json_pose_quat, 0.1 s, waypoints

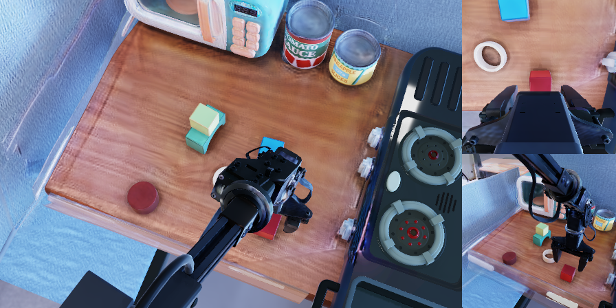R 283 -47 62, 0 -1 -100, 2 -100 1, 55. Camera 87 -78 781, 33 13 -94, 38 -92 0
{"arm": {"position": [0.283, -0.047, 0.062], "rotation": [0.005, 1.000, 0.012, 0.002], "gripper": 0.055}}

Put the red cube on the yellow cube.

{"arm": {"position": [0.281, -0.050, 0.055], "rotation": [0.000, 1.000, 0.017, 0.004], "gripper": 0.056}}
